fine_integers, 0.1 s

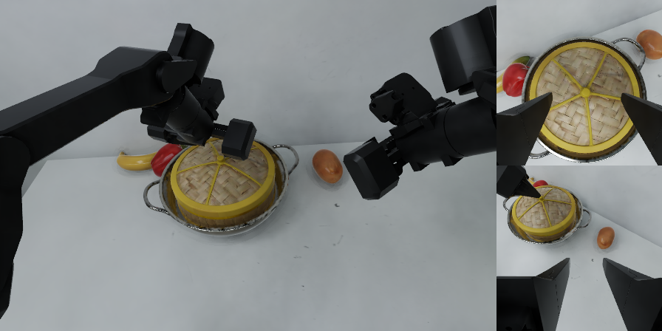R 367 -165 221, 56 38 -74, 56 -83 0, 40. L 480 82 168, 44 -19 -88, -41 -91 -1, 85. Camera 35 3 549, 71 3 -70, -3 -100 -8
36723,-16542,22133,-26277,-7956,-10215,4048,48027,8219,16823,28890,-6252,7449,8502

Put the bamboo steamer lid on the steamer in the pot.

36721,-16553,22140,-26277,-7954,-10215,4043,47686,8417,18146,28885,-6245,7468,8592
